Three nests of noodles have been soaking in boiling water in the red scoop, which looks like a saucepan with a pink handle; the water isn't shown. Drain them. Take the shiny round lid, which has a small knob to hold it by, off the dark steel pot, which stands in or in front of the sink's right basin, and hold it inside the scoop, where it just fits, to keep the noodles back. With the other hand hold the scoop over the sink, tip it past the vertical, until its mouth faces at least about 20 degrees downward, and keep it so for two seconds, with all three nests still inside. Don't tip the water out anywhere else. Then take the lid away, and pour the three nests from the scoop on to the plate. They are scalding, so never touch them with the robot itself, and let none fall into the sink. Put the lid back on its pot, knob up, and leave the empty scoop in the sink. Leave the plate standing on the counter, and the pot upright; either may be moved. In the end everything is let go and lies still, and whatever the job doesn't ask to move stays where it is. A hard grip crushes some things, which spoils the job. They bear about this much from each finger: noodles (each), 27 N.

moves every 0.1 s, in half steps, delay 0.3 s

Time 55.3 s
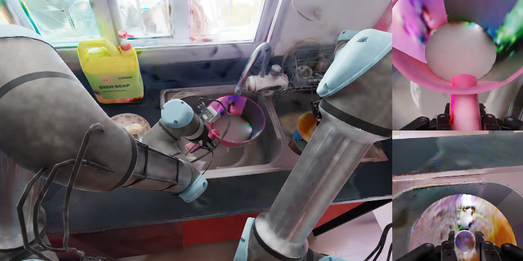C557 R625692385500591458400500498032 L518704373533591525561500420037

R501522494 L507534506
R501522494 L507532506
R501520494 L507530504
R501520494 L505530503
R501520494 L505530503
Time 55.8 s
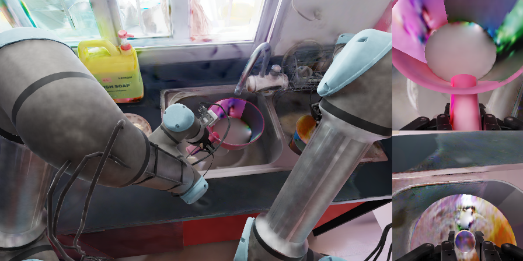C557 R625695384500591458400500498032 L519710374533591525561500420037

R501518494 L505528503
R501518494 L505526503
R499516494 L505524503
R499514494 L504522501
R499514494 L504520501
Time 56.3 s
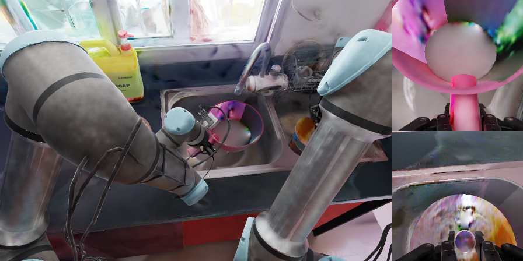C557 R625698384500591458400500498032 L520715374533591525561500420037

R501512496 L504518501
R501514496 L504516501
R501514496 L504514501
R501514496 L504512501
R501514494 L504512501
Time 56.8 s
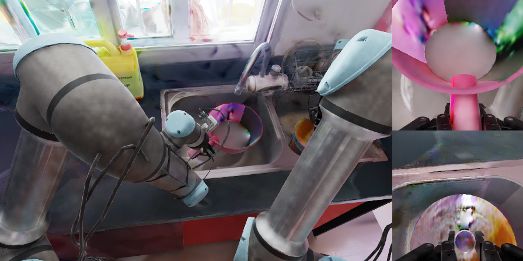C557 R625700383500591458400500498032 L520718374533591525561500420037

R501512494 L504510501
R501512494 L504508501
R501512496 L504508501
R501512496 L504508501
R501510496 L504508501
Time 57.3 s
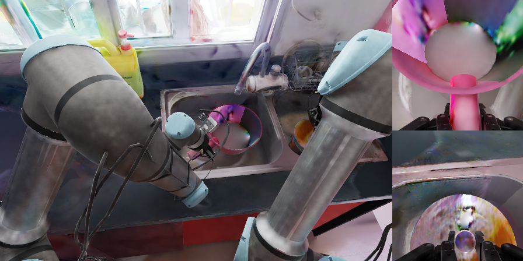C557 R626701383500591458400500498032 L520720374533591525561500420037

R501510496 L504508501
R501510496 L504506501
R501510496 L502506500
R501512496 L502506500
R501512496 L502506500
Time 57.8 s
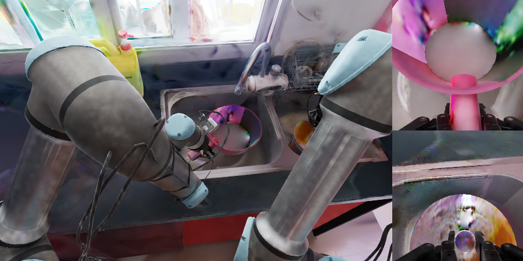C557 R626703383500591458400500498032 L520721374533591525561500420037

R499510496 L502508500
R499508496 L504506501
R499506496 L504504501
R501504496
R501504496
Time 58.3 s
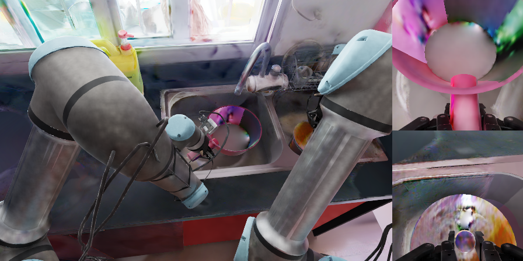C557 R626704382500591458400500498032 L520722374533591525561500420037

R500504498
hold
hold
hold
hold
L500502502
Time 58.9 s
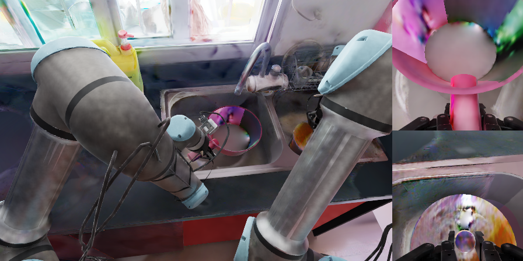C557 R626704382500591458400500498032 L520723374533591525561500420037

R500500500 L498504502
R500502500 L498506500
R500504500 L498506500
R500504500 L498506500
R500506500 L498506500
R500506500 L498506500
R500508500 L498506500
R500508500 L500506502
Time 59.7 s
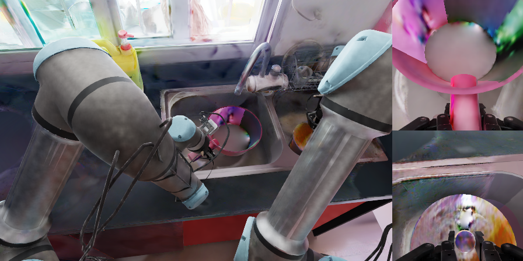C557 R626705382500591458400500498032 L521723374533591525561500420037

R500508500 L500506502
R500508500 L500506502
R500508500 L498506500
R500506500 L498504500
R500504498
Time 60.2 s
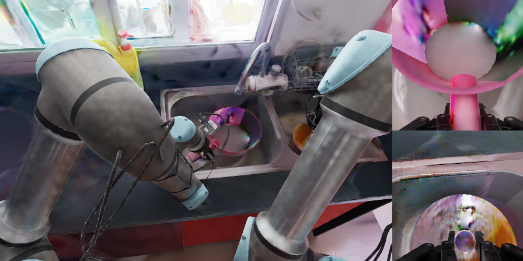C557 R626706382500591458400500498032 L521724374533591525561500420037

hold
hold
hold
R500500500500500500530 L498500500500500500529
R500500500500500500530 L498500500500500500529
R500500500500500500530 L498500500500500500529
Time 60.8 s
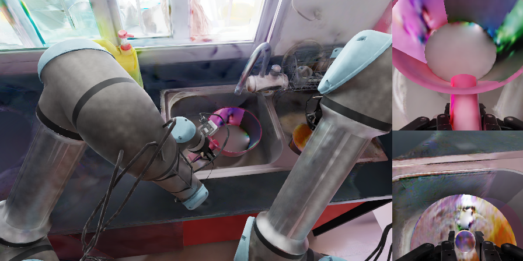C557 R626707382500591458400500498032 L521725374533591525561500420037

R500500500500500500530 L500500500500500500529
R500500500500500500525 L500500500500500500529
R500500500500500500509 L500500500500500500513
hold
hold
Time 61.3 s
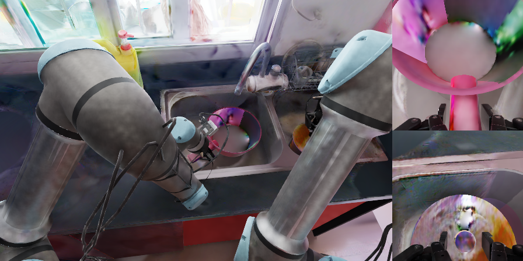C557 R626707382500591458400500498062 L520725374533591525561500420066

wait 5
R500480500 L500480500
R500460500 L500460500
R500420500 L500420500
R501384504 L502386500
R502354502 L500356500
R500334502 L500336500
R500336502 L500338500
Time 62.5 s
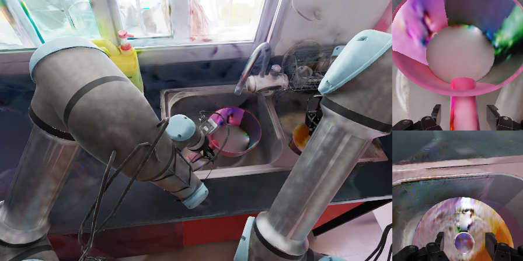C557 R626701381500590457400499498062 L520719374533591525561500420066

R500344502 L500348500
R500386502 L500388500
R500422502 L500424500
R500456500 L500456500
R500476500 L500476500
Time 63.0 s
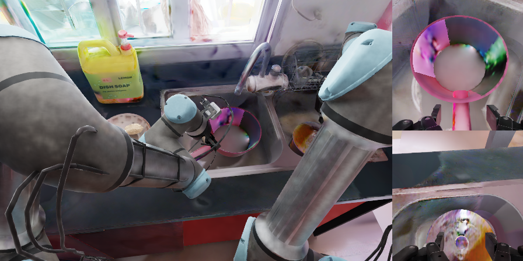C557 R626679382500590457400499498062 L520697374533591525561500420066

R500486502 L500488500
R500492502 L502492500
R500494502 L502496500
hold
hold
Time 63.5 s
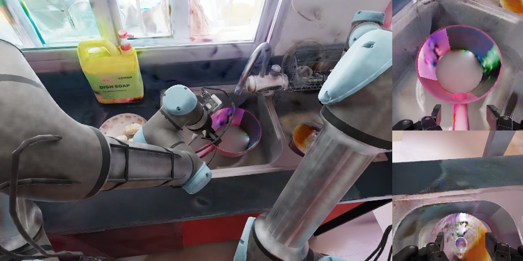C557 R626674382500590457400499498062 L520691374533591525561500420066

hold
hold
hold
hold
hold
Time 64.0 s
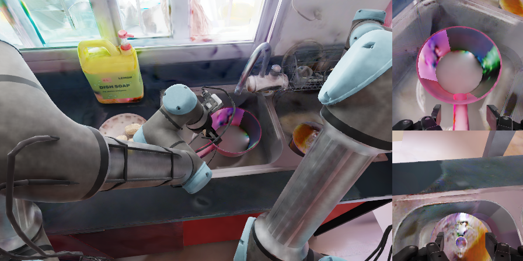C557 R626673382500591458400500498062 L520691374533591525561500420066

hold
hold
hold
hold
hold
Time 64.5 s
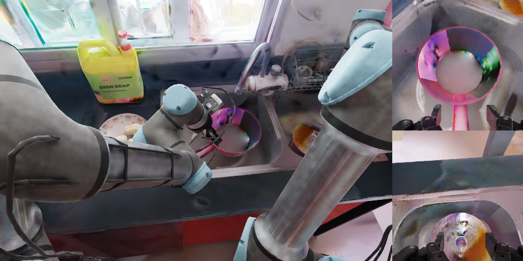C557 R626673382500591458400500498062 L521691374533591525561500420066

hold
hold
hold
hold
hold
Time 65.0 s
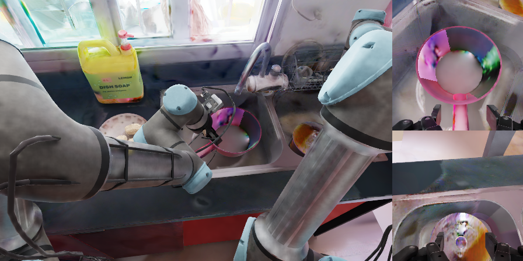C557 R626673382500591458400500498062 L521691374533591525561500420066

done
